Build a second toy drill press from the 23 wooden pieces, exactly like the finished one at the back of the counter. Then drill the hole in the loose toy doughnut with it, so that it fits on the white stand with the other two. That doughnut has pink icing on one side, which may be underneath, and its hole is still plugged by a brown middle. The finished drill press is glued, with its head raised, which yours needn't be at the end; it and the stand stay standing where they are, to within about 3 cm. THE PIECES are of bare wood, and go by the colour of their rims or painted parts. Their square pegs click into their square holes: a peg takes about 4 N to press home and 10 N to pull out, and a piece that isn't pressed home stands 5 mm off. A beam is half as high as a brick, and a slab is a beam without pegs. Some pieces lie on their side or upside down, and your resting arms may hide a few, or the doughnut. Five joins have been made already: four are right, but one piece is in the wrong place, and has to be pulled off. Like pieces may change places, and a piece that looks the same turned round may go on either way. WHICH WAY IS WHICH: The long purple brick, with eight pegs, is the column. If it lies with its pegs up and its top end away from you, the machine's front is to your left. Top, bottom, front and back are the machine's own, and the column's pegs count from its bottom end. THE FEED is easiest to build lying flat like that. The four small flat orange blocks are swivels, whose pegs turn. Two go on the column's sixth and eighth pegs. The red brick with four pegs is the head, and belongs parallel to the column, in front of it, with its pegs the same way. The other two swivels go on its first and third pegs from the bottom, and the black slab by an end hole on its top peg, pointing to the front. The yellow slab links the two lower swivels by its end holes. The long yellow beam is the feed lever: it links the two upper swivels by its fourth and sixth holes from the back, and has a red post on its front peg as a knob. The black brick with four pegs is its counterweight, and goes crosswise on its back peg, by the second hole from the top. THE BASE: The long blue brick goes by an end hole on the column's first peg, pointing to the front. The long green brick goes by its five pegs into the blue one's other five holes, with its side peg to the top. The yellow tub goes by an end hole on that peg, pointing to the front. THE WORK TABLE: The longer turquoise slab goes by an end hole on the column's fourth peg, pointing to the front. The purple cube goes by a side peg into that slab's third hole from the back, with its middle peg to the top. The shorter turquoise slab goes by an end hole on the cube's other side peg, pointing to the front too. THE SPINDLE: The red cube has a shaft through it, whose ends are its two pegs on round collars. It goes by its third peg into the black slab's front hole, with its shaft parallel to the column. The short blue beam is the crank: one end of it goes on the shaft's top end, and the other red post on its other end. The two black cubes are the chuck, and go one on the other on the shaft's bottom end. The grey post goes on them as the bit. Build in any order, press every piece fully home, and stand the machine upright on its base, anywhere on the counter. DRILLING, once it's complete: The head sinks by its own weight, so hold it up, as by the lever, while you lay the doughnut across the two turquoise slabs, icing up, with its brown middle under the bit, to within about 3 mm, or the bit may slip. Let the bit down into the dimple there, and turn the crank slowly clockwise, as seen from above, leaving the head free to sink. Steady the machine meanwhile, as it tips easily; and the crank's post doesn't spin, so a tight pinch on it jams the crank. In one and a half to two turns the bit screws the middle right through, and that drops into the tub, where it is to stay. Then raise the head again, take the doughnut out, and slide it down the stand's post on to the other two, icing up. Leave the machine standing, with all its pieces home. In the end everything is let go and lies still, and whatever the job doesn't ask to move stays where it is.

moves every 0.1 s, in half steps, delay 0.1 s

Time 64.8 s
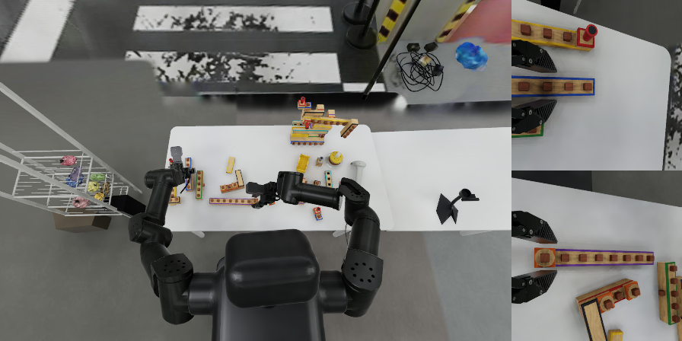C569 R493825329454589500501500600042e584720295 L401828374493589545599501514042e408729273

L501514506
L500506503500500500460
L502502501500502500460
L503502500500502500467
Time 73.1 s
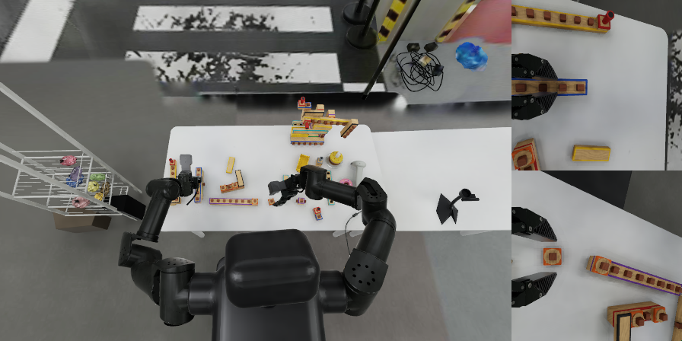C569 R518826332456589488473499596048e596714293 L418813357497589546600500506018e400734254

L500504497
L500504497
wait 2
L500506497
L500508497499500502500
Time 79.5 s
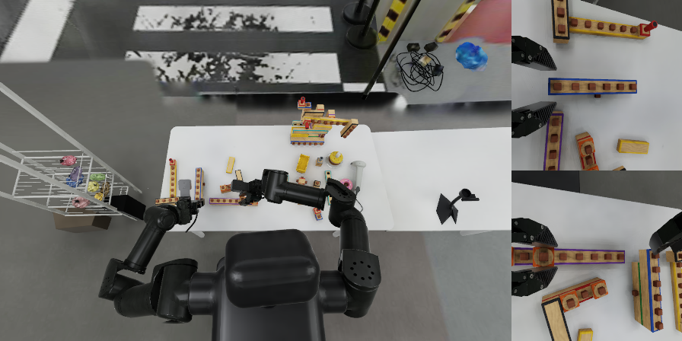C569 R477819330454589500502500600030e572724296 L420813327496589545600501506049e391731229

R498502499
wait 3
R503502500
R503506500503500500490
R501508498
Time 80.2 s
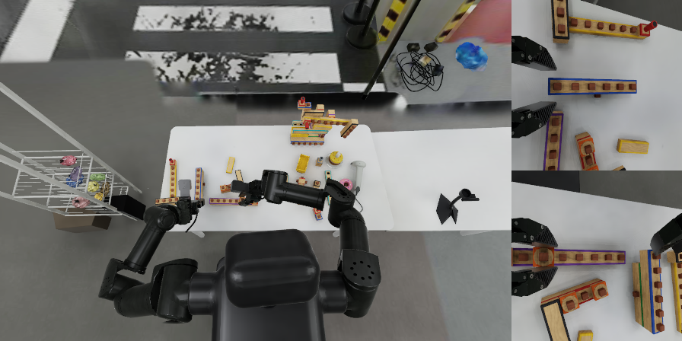C569 R477820330454589501502500600030e572724295 L420813327496589545600501506049e391731229

R503506497
R500504500
R502504501
R502504501
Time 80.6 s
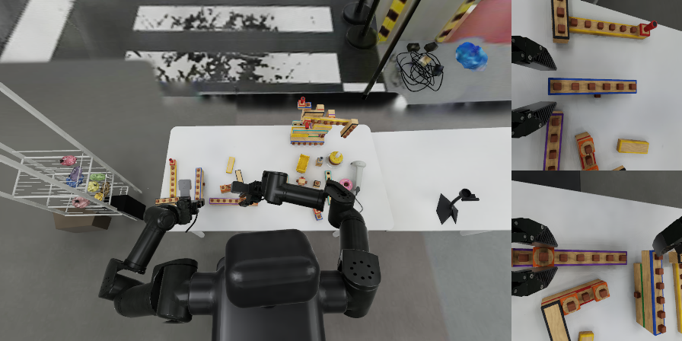C569 R477821329454589501501499600030e572725295 L420813327496589545600501506049e391731229

R500504500
R500504500
R500504500
R500504500
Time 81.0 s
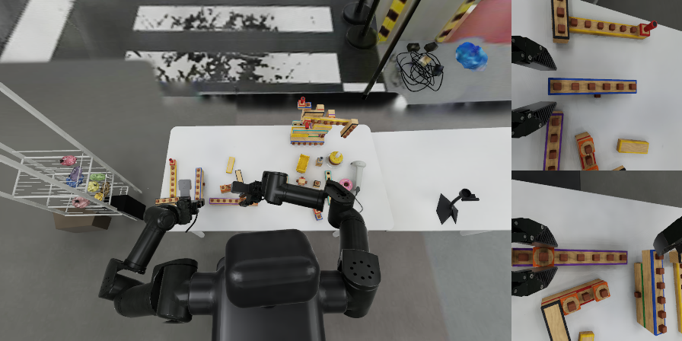C569 R477822330454589501502499600030e572725295 L420813327496589545600501506049e391731229

R500506500
R500506500
R500506500
hold
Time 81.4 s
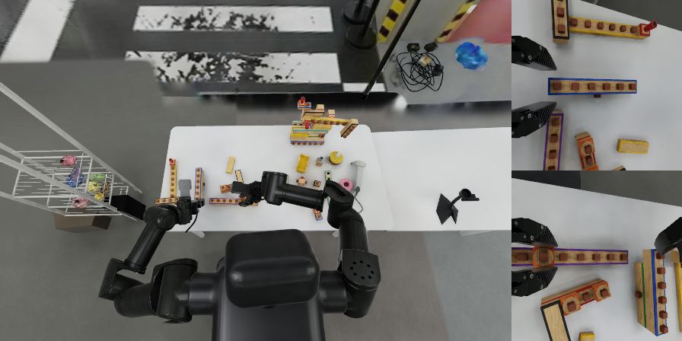C569 R477823330454589501502499600030e571725295 L420813327496589545600501506049e391731229

hold
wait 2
R500504500
R501508498
R503512500
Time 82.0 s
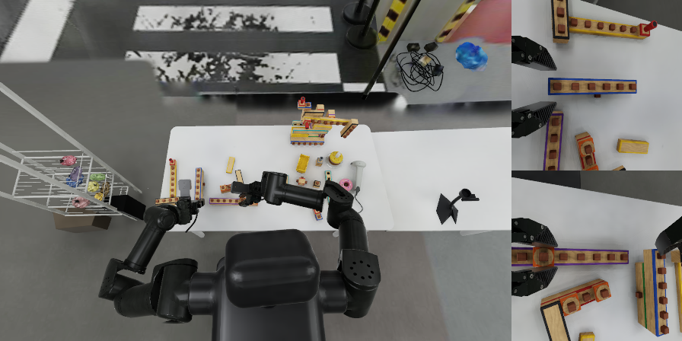C569 R476823330454589501502499600030e571725295 L420813327496589545600501506049e391731229

R504514498498500499490
R505512497
R505508497
R500500500
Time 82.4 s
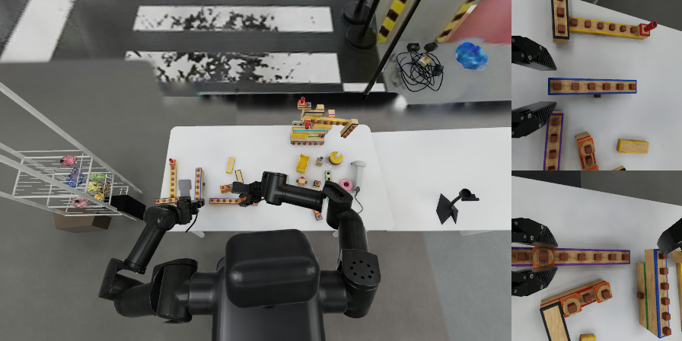C569 R476824330454589501501500600030e570726295 L420813327496589545600501506049e391731229

hold
hold
hold
hold
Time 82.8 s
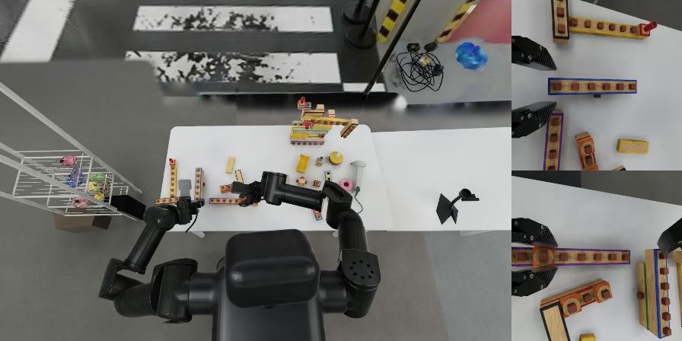C569 R476824330454589501501500600030e570726295 L420813327496589545600501506049e391731229

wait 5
R500502500500500500514
R500502500500500500514
R501502498500500500511
R501500498500500500506
hold
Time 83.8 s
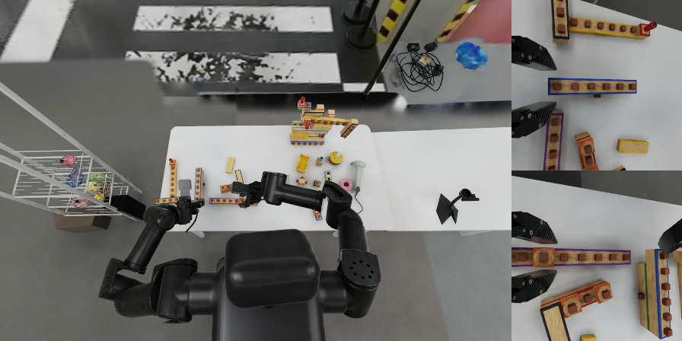C569 R476825330455589501501500600041e570726295 L420813327496589545600501506049e391731229

hold
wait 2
L501512511501502498500
L499524523
L500526518
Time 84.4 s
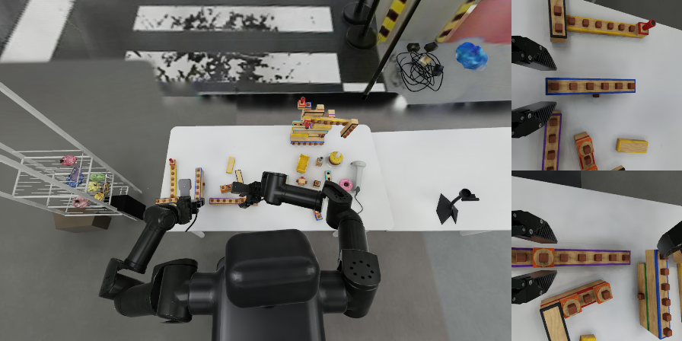C569 R476825330454589501501500600042e570726295 L420815329497589545600501505049e392731230

L503522513
L502520510
L501520508
L502516507
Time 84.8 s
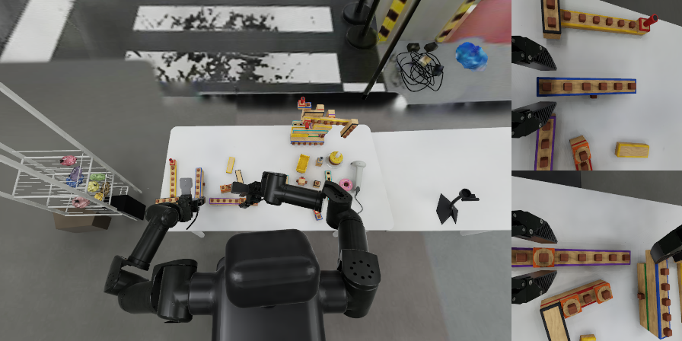C569 R476825330454589501501500600042e570726295 L419819332497589545600501505049e393733232

L502512504
L503506503500500497460
L502504501500500497460
L500502500500500500460
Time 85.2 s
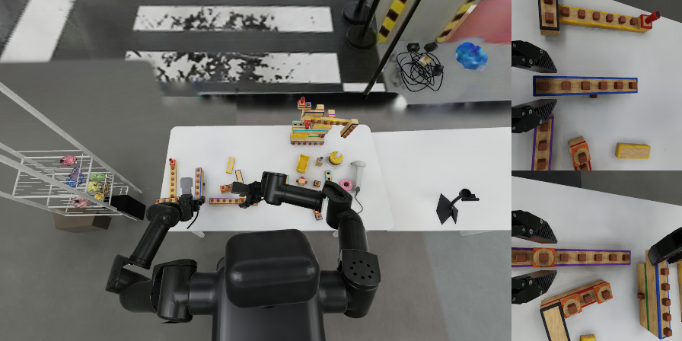C569 R477825330455589501501500600042e570726295 L420821333498589545600500505036e394734233

L500500500500500500470
L500500500500500500470
L498502499500500500470
R499478502 L500480500
R499456502 L500458500
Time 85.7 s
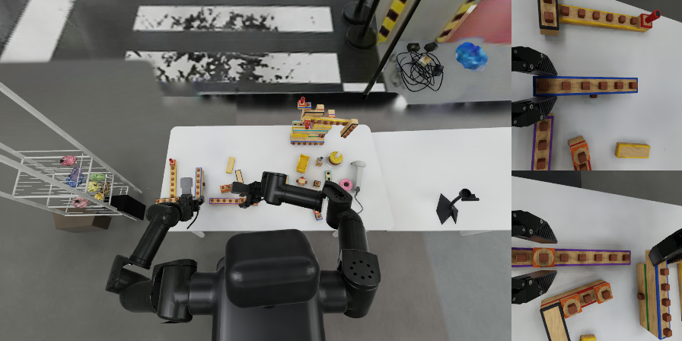C569 R477824329455589500501500600042e571725295 L420821332498589545600499505031e394734233

R517460514500512500500 L518444507
R538476523498526499500 L537442512502504501490
R536490516497522497500 L541458513503506500490
R531494512496520499532 L549474516503506500490
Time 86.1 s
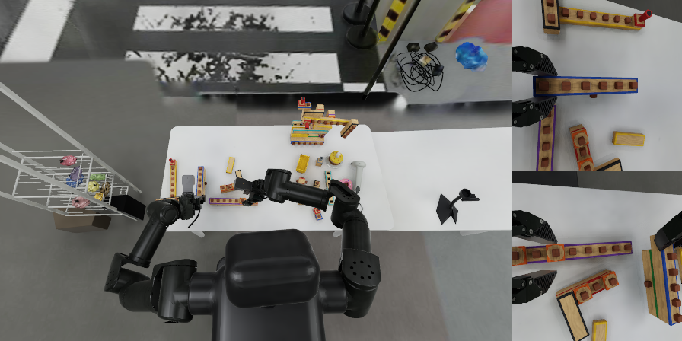C569 R482819332457590504512501599042e575724295 L425812332499590544600500503031e394734234

R539494516496526499532 L564490511500506500490
R540498517497524497525 L566492507501506498490
R542496518496526499511 L543512507501506498490
R550496520494534498500 L526532506
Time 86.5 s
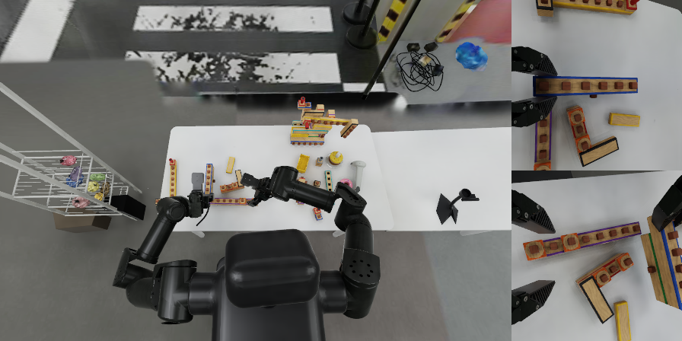C569 R490818335459591509529503596073e579726292 L435810334500589545600500500031e398737237

R561498526494538495500 L514538501
R558498524494536498500 L508532499
R559498525494536498500 L503516500
R565500525494538495500 L503506500
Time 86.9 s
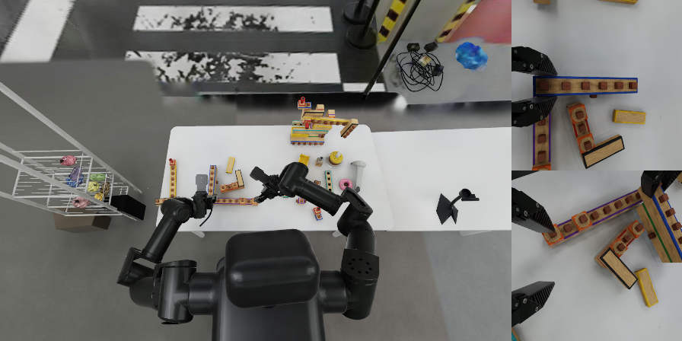C569 R502818339466593515552505585075e583730288 L437816334501589545600500499031e400739238

R561498526493538497500
R559500525494538498500
R562500525494538498500 L503498503
R560502521493538497500 L503498503
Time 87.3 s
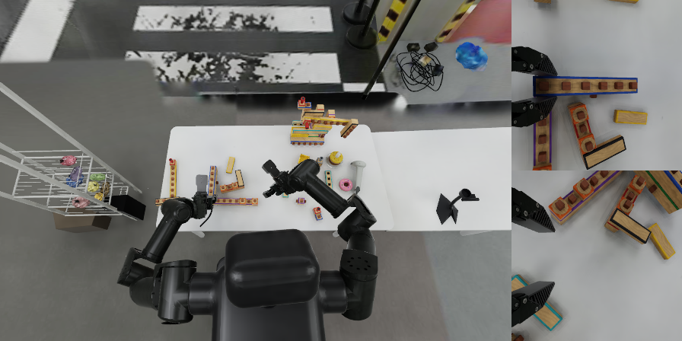C569 R516818345474595520573506568075e585733283 L437817334501589545600500499031e400739238

R561500524493538497500
R558500524494538498500
R561502524494538498500
R560504521493538499500e510496500
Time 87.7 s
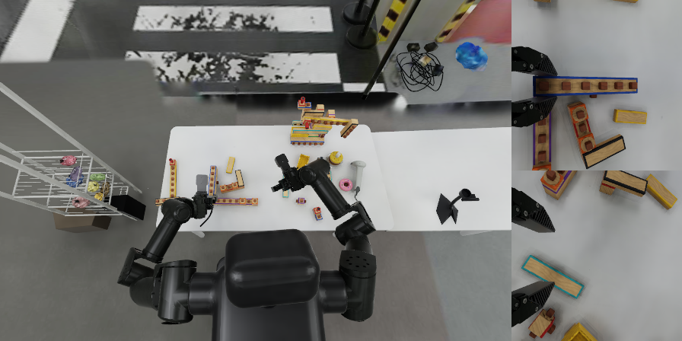C569 R529818349483596522589505545075e584736280 L437817334501589545600500499031e400739238

R562504522493538497500e515490504
R571504527494536492500
R564502526495536496500
R561502526494538498500
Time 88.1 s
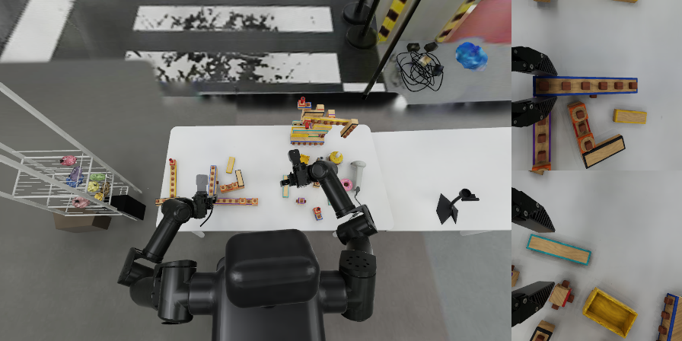C569 R542819354492598520598504520075e585736280 L438817335501589545600500499031e400739238

R558508521494538498500
R549508519494532498500
R534506515496522499500e504492508
R524512512496520499500
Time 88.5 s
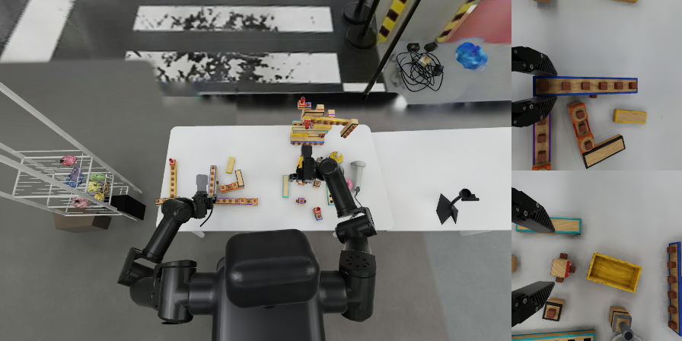C569 R553820357499598517600502497075e585735281 L438817335501589545600500499031e400739238

R524514512498518496500
R518516510498516499500
R512512507498512499500
R508508506498508499500
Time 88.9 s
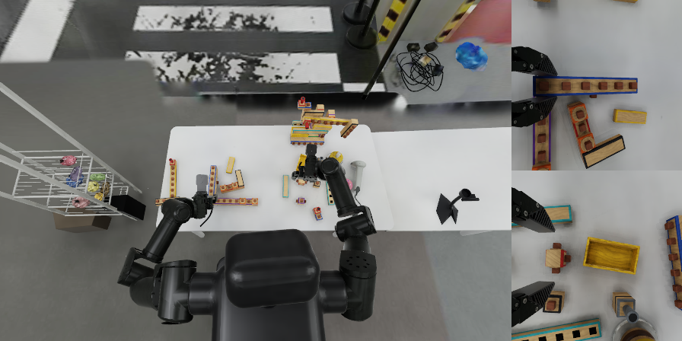C569 R558823359502599516599500485075e584735282 L438817335501589545600500499031e400739238

R501508506
R501512506
R499514504
R497514503
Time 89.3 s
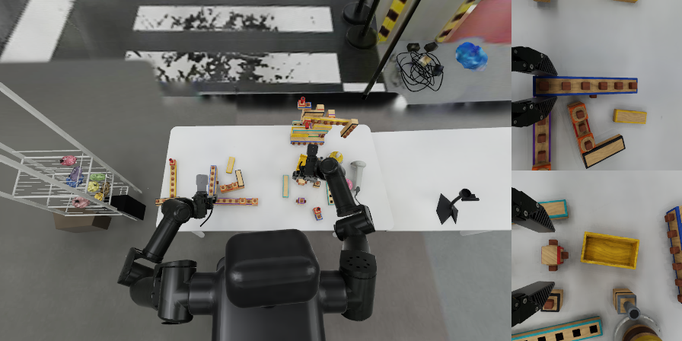C569 R559825360503599515598499483075e583734283 L438817335501589545600500499031e400739238

R497510503
R499504502
hold
hold
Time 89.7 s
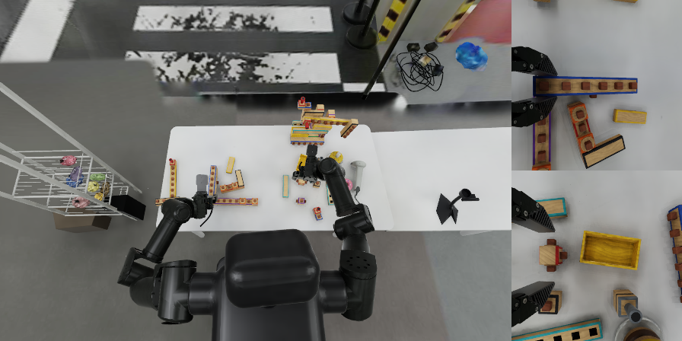C569 R559827360503599515598499483075e583734284 L438817335501589545600500499031e400739238

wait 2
L501500496
L502500491502502501490
L499502489
L496504486
L496504492
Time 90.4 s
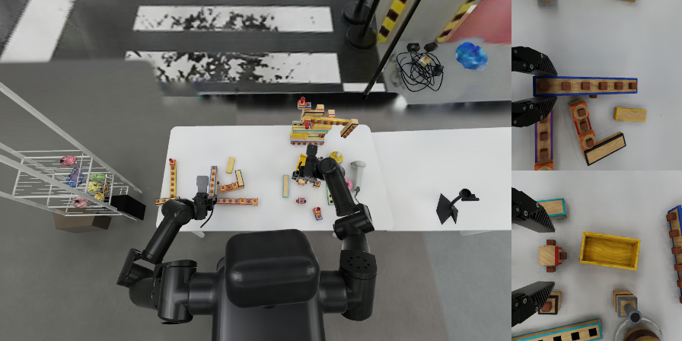C569 R559827360503599515598500482075e583734284 L438817333501589546600500498031e400739237

L495504496
L496504499
L497504497
L497506497
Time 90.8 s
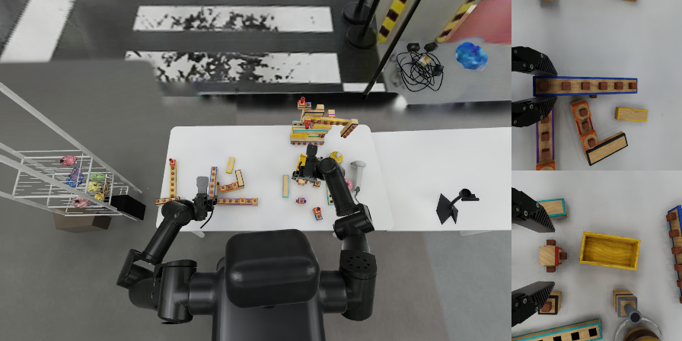C569 R559827360503599515598500482075e583734284 L438817333501589546600500498031e400739236

L497506497
L497506497
L497506497
L498506496
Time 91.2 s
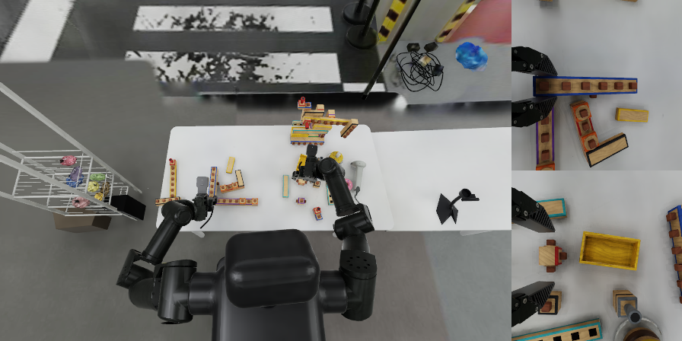C569 R559827360503599515598500482075e583734284 L438818333501589546600500498031e400739236

L498506496
L498506499
L498506499
L500506500
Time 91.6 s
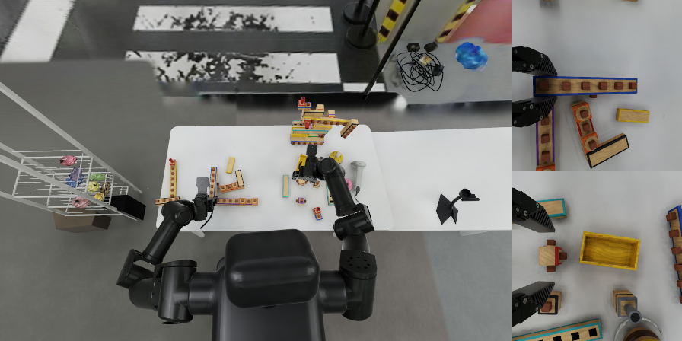C569 R559827360503599515598500482075e583734284 L438818333501589546600500498031e400739236

L499506502
L500504500
hold
hold
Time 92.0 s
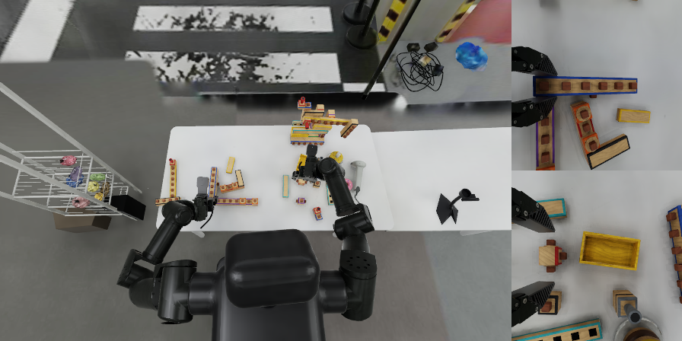C569 R559827360503599515598500482075e583734284 L438819333501589546600500498031e400739236

hold
L498506499
L500510497
L498512496
L499514494
L499514492496500502490
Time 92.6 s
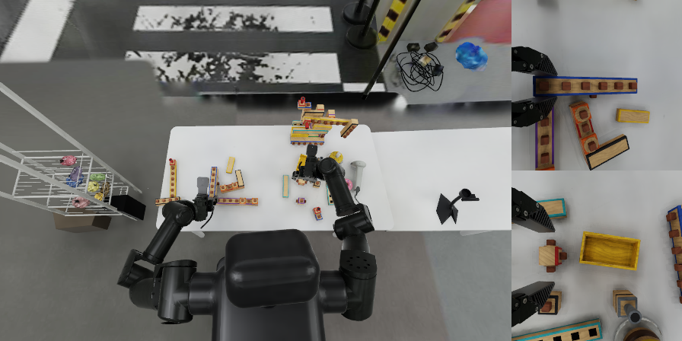C569 R559827360503599515598500482075e583734284 L438820334501588547600500498031e400739236

L499514489
L499512489
L497512487
L497510487
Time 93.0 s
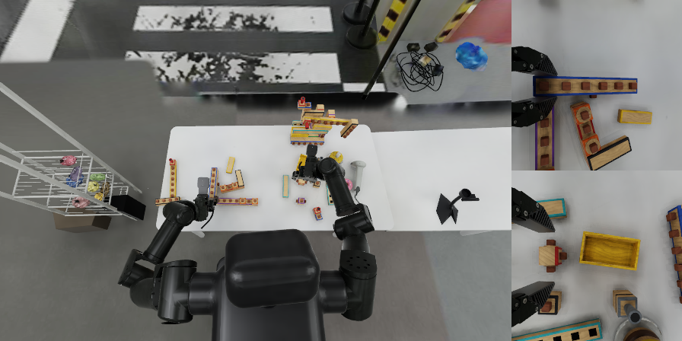C569 R559827360503599515598500482075e583734284 L438821333500589546600501498031e401740237

L499510489
L499510489
L499510489
L499510489
L499510489
L499510489
L499510489
L499504494
L500500500500500500490
L501500498500500500514
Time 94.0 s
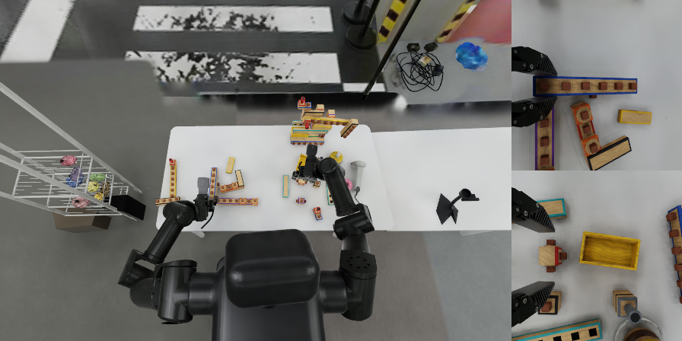C569 R559827360503599515598500482075e583734284 L438821333500589546600501498031e401740237

L500502497499500502513
L500502497499500502511
L498502496500500500505
L498504496
